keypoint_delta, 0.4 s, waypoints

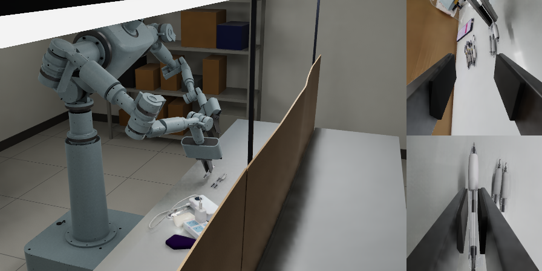R 25 809 1805, 22 88 43, 94 -8 -33, 10. L 53 721 1990, 24 43 -87, -56 79 24, 41. Camera 867, 0 34 94, 100 0 0

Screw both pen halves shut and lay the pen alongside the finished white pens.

R567522463501493509489497511 L502501501499502500503495499
